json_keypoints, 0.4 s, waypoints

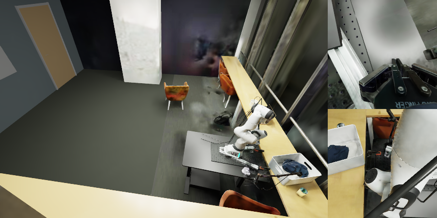R 128 218 13, -45 11 -89, 27 96 -2, 8. Camera -586 -1396 1734, -21 75 -63, 96 27 0
{"arm": {"points": [181.6, 205.6, 119.6, 124.1, 204.8, 13.3, 131.7, 232.0, 12.8]}}

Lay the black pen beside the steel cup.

{"arm": {"points": [295.9, 158.8, 221.6, 233.7, 172.0, 119.4, 240.9, 190.7, 119.4]}}
